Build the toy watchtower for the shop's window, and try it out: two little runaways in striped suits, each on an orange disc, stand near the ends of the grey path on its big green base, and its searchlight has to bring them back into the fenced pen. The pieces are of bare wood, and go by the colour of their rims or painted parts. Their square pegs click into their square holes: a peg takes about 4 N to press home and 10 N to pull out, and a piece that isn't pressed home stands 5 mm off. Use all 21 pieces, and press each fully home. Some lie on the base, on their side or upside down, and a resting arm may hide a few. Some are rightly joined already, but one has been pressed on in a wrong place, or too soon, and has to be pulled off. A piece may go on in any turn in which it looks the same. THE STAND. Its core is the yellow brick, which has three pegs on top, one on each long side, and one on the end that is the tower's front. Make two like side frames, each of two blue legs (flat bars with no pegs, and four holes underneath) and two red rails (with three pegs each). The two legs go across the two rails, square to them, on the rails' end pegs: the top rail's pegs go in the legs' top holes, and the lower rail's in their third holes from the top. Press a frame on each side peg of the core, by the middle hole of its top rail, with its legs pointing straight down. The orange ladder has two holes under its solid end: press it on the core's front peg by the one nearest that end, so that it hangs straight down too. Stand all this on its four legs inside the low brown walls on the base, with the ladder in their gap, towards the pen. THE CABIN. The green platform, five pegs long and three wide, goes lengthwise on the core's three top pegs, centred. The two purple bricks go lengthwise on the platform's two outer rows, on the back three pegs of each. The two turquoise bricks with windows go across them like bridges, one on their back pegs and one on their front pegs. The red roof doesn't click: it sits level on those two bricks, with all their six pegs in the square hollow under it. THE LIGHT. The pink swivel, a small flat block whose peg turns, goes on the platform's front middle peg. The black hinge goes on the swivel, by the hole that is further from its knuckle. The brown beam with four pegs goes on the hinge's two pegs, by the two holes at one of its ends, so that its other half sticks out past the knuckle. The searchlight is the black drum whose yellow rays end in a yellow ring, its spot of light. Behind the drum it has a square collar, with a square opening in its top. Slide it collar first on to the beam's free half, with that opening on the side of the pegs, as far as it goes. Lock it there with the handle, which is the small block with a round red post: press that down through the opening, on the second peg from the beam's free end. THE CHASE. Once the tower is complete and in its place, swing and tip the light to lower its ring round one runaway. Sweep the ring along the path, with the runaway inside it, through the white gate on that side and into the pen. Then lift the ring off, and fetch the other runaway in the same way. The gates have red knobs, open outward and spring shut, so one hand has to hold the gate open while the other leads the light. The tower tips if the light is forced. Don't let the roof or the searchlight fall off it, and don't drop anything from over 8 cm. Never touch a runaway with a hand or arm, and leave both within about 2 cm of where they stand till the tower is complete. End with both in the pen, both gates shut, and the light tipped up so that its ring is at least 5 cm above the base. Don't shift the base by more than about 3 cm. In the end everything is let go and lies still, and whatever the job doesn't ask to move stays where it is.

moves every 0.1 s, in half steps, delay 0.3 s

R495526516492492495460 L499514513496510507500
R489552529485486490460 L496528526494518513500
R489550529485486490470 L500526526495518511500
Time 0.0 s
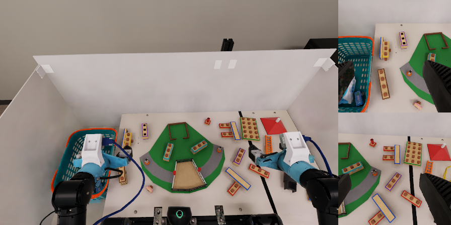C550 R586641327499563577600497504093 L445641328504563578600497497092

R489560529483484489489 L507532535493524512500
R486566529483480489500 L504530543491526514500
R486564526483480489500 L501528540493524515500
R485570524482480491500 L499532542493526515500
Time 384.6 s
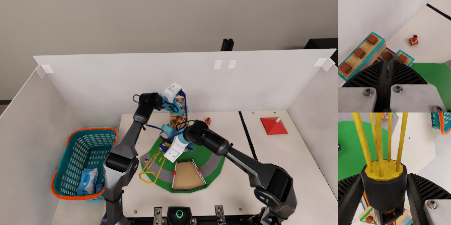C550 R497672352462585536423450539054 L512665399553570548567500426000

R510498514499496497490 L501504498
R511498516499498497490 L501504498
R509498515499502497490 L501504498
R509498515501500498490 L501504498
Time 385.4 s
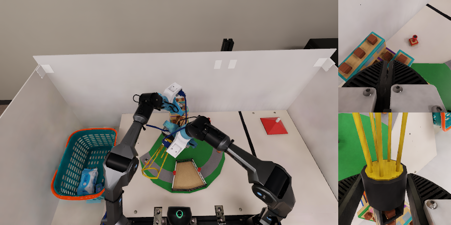C550 R499672356462586535423450540054 L512665399553570548567500426000

R505498508 L501504498
R504498505 L500504500
R502498504 L500504500
L501504498
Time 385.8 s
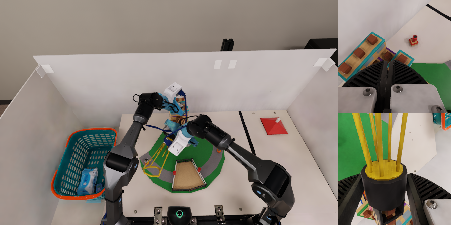C550 R500672358461586534423449539054 L512665399553570548567500426000

L501504498
L500504500
L501504498
L501504498
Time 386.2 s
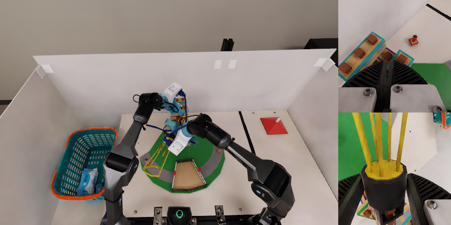C550 R500672358461586534423450539054 L512665399553570548567500426000

L501504498
L500504500
L501504498
L501504498
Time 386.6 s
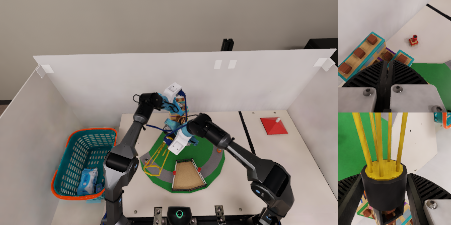C550 R500672358462586535423450539054 L512665399553570548567500426000

R500498500 L500504500
L500504500
R501498503 L501504498
R502498504 L501504498
R502498504 L500504500
R502498504 L501504498
R502498504 L501504498
R500498504 L500504500
R500498504 L501504498
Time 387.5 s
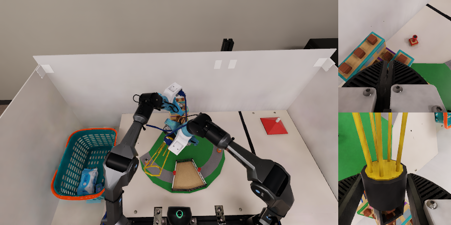C550 R500672358462586534422450539054 L512665399553570548567500426000

R501498503 L501504498
R501498503 L501504498
L501504498
L500504500
L501504498
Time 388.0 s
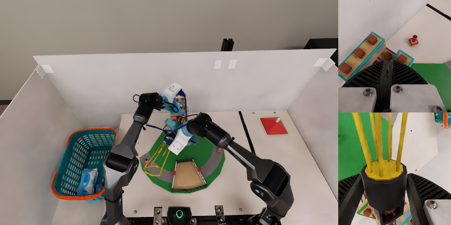C550 R500672358462586534422450539054 L512665399553570548567500426000

L501504498
L501504498
L498504499
R499498502 L501504498
R497498498 L501504498
R497498498500500500523 L501504498
R498498499500500500523 L501504498
R500484496500500500519 L498492499
R497476479 L498478499
R495462466497496501500 L499466497
R502452459497496501500 L497456498
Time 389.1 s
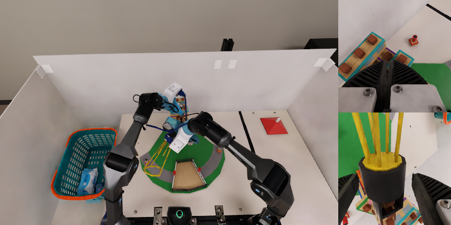C550 R502671361463585537423449539073 L512665399553570547567500426000

R499464460496496500500 L497458498
R495482464494496501500 L497458498507498500500
R491500466493496500500 L498458499508498498500
R488508466491494499500 L498458499508498498500
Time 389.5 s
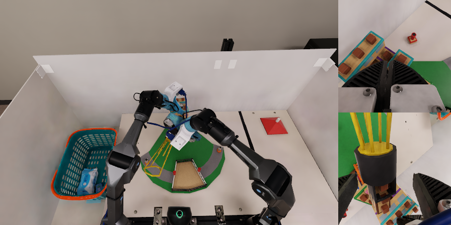C550 R503664361462584539424448538075 L512665399552573544566498425000

R488508466491494499500 L497458501508498498500
R488508466491494499500 L497458501509498496500
R489508472492496497500 L499462502509498496500
R491506478494496499500 L500464504509498496500
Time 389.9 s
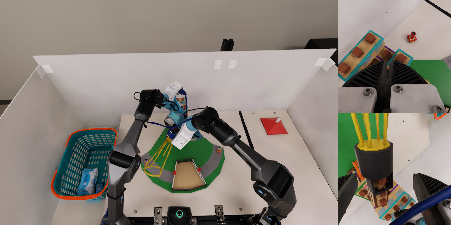C550 R504662361462583540424447538075 L512665398551574543566498425000

R492504486 L501466503509498496500
R496500495 L501468503509498496500
L502470504508500495500
L504478505508500495500
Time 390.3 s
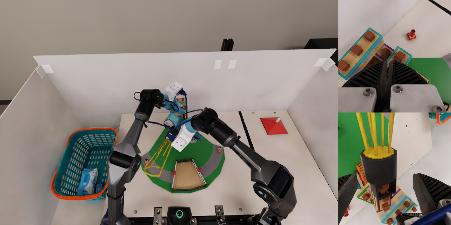C550 R503663358462585537423449538075 L511665398550575543566498425000

L504486505505500496500
L502492504
hold
hold
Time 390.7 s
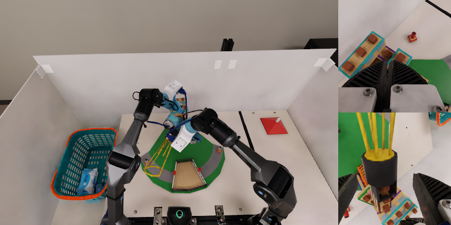C550 R503663357462585536423449538075 L511662398551574545566500425000

hold
hold
hold
hold
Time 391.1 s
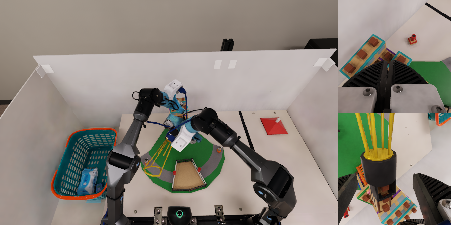C550 R503662358462585536423449538075 L512661398552573545567499425000

hold
R496472495501502510500
R491442492501504522500
R491440492501504522500
R493422493504504528500
R496414500503506533500
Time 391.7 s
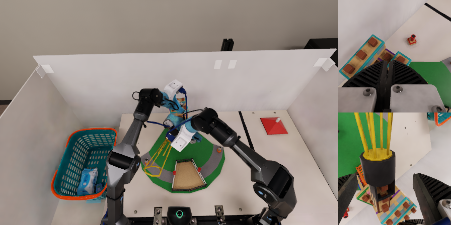C550 R502661357460584536424448539075 L512661398552573545566499425000

R496418502503506533500
R499408509504508538500
R503404514507510542500
R505422515507508535500
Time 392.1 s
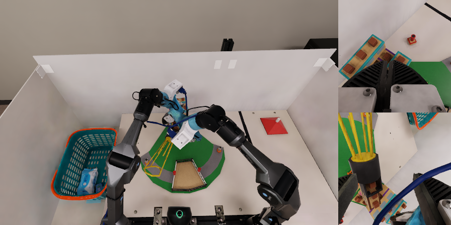C550 R500651355449578537433438540075 L512661398552573545566499425000

R516422524508510536460
R524422529507512538460
R523440527507510530473
R525438528506512532492
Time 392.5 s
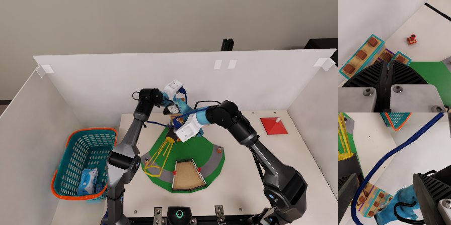C550 R500637357436565541450424541063 L512661398552573545566499425000

R529432530505514536500
R525446525504512531500
R530440528503514533500
R535434531503516537500
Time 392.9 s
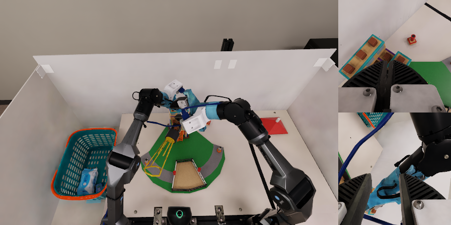C550 R503628361429553546465416542036 L512661398552573545566499425000

R530450528504514528500
R536448532501518532500 L497474501504492498500
R542448538499520535500 L494450501508482495500
R554452550496524540500 L471454482502474497500
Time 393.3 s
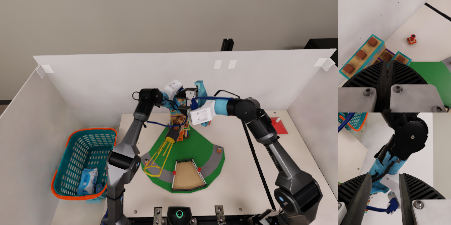C550 R507619366424540551483411543036 L512661398552573545566499425000

R558456555493528541500 L452466460497472501500
R547470541495522530500 L458484462496480502500
R543484541494520525500 L456506458498482503500
R544492542491520525500 L453520451501480503500
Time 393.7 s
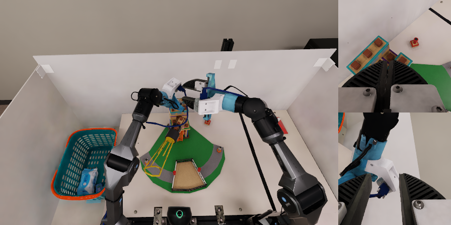C550 R513612372424526559504411545036 L509656397549571550573499431000

R548496547488520526500 L449524446501480503500
R551506551487522525500 L449520446502480501500
R550514552485522524500 L449520446504482500500
R549524557485522524500 L445524444504482500500
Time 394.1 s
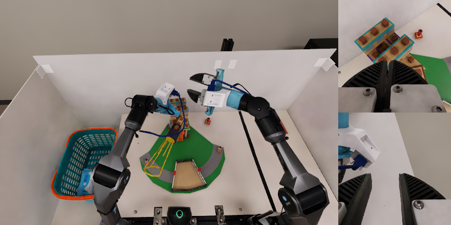C550 R519609378427519566521415548036 L501657388542573553580498440000

R538522545487516518500 L461516461504488500500
R540532549485518517500 L464520463504488500500
R544542554481518519500 L460528458504488500500
R547548558480520521500 L457534452504488500500
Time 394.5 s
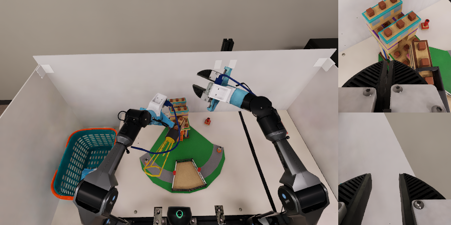C550 R526610385432515572536421550036 L493661378537573558585499447000

R549560561478522519500 L468534464504490500500
R549566561477522518500 L482534477506490499500
R548568559477522518500 L490534486506492499500
R549574554475520517500 L502522489504494500500
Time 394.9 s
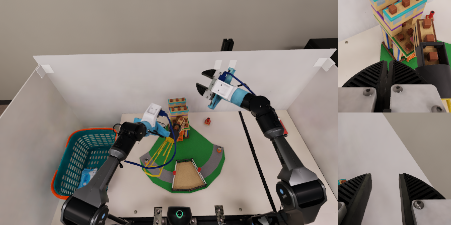C550 R531616392436515576547430554036 L487666369534572560588499452000

R546578550476520516500 L511508490
R545582549474520515500 L516496493
R534560536482516510500 L512494496
R534564533482514510500 L511496497
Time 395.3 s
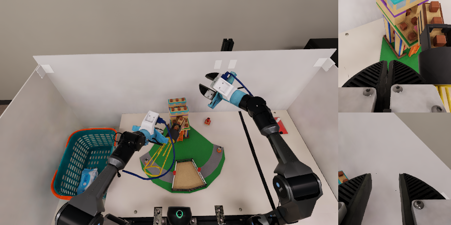C550 R538628401443520580559443557036 L485672366531571563590499456000

R535570531480514509500 L511496497
R539582536476516511500 L511496497
R534566528481514507500 L508498498
R532570525481514507500 L513498494502504501500
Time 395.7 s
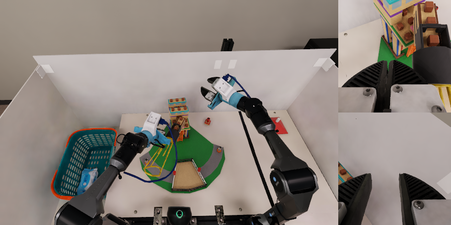C550 R542637406447526581566453559036 L487671365531571563590499457000

R532576525481514507500 L518498486502506501500
R535588527479516508500 L524498480502508501500
R531570522481512507500 L518498486502506501500
R529572518481512507500 L520498487502506501500
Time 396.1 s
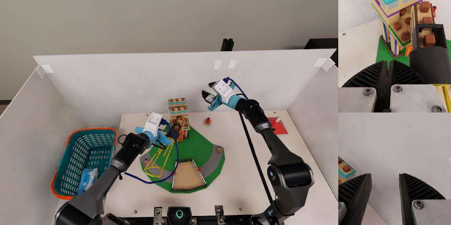C550 R545648410450532581571462559036 L489671364532571563590499456000

R530576516480514506500 L520498487502506501500
R531588515477514507500 L525498483502506501500
R528572513482512505500 L519500488
R528576508482512503500 L521500489502504501500
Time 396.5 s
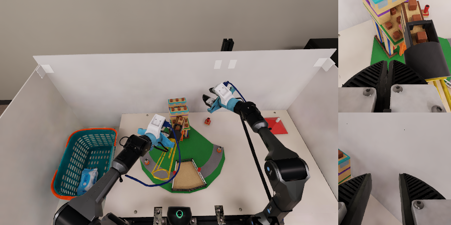C550 R548660413453539579576471559036 L492671361534571562588499452000

R528580508482512503500 L522500491502506501500
R531590507479512503500 L528498489502508501500
R527574505483510501500 L520498494502506504500
R527576503482510503500 L522500495501506503500
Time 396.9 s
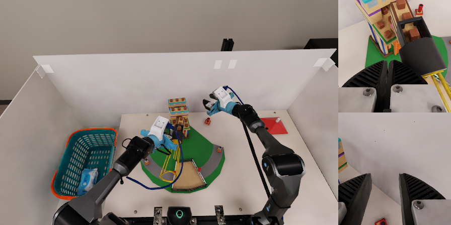C550 R550670414455545577579479558036 L495671359536571561587499450000

R526580500479512503500 L524498496502506501500
R527592498477512502500 L529498495502506501500
R524576496481510500500 L523500498
R523578493481510500500 L524500499502506501500
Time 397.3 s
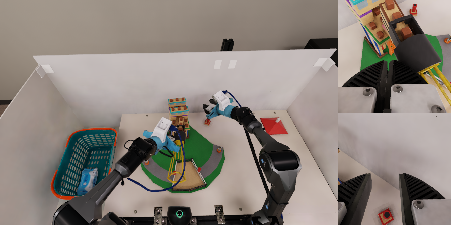C550 R552683415457552574582488556036 L499671357538570560585499447000

R524582492481510500500 L525500502502506501500
R525588490478510501500 L528500501502508501500
R524576489482508498500 L525500502502506501500
R521546492489506498500 L519500503
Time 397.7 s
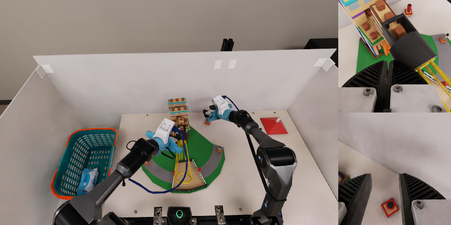C550 R554695414459559570585496553036 L502671356540570559583499445000

R518522495495504497500 L514500504
R515510498 L497500505
R515508498 L485500505
R515506498 L478494505
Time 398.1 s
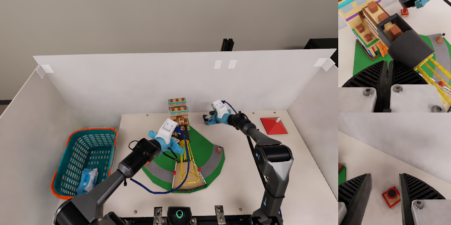C550 R555703413460564566586501551036 L504671355541570558582499443000

R514506500 L475488503
R513506499 L475482498
R508504498 L474484496
R504502498 L477488495
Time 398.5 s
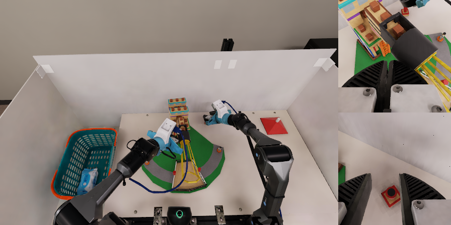C550 R555704413461564566586501551036 L502670356541570558582499443000

L482490496
L483488497
L483488497
L484486499
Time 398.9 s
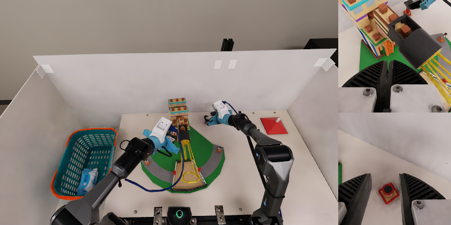C550 R557704412462565566587500550036 L499668355542570559582499443000

L487488499
L494490499
L497492498
L498494499
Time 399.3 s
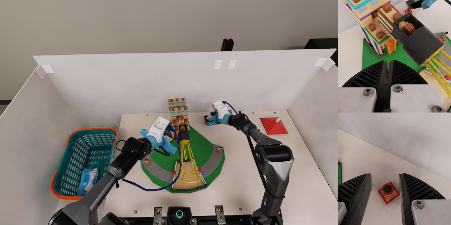C550 R557705412462565566587500550036 L496667355542570558582499443000

L498496499
L498496499
L498496499
L499496502
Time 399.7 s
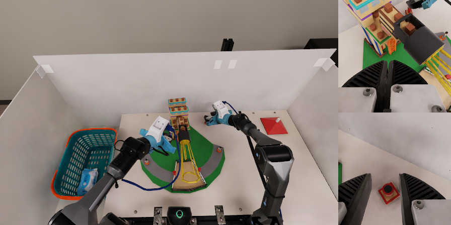C550 R557704412462565566587500550036 L496666355542570558582499442000

hold
hold
hold
hold
R501518503
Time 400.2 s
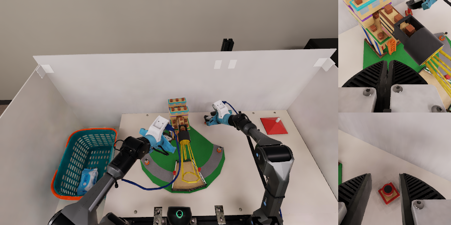C550 R557704412462565566587500550036 L496665355542570558582499442000

R500534504502498501500
R499534506
R498540503
R497538501
R496534500
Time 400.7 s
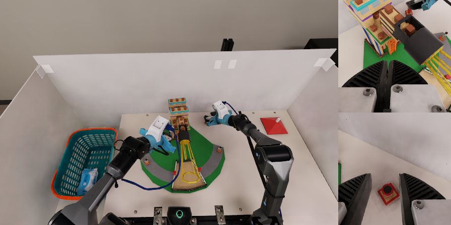C550 R557706413462564567586499550036 L495665355541570558582500442000

R496532500
R493530500
R493530500
R491528499
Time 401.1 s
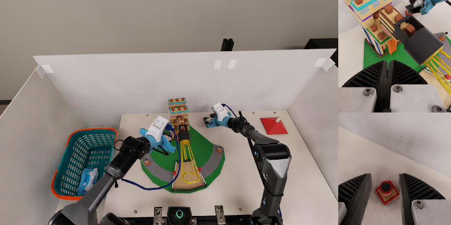C550 R557710413462564567587499550036 L495665355541570558582500442000

R492524497
R492522497
R492518497
R492516497
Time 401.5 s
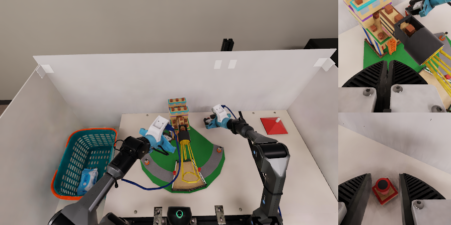C550 R557713413463564568587499549036 L495665355541570558582500442000

R494514499
R494512499
R492512497496498502464
R492512497496498502464
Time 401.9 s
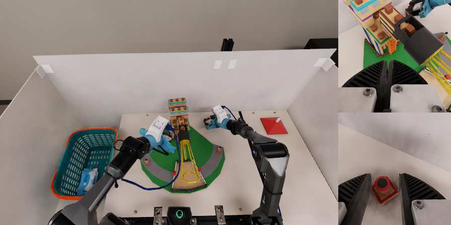C550 R558714413463564568587499549036 L495665355541570558582500442000

R494508499497498501478
R494506499499498502483
R494506499499498502483
R494506499499498502483
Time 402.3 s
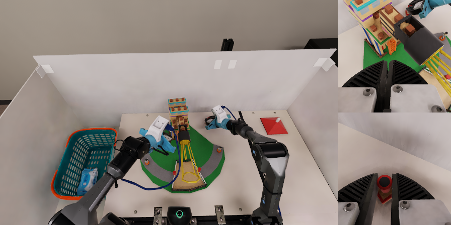C550 R558714413463564567587499549018 L495665355541570558582500442000

R494506499
R496506500
R497506498
R497506498
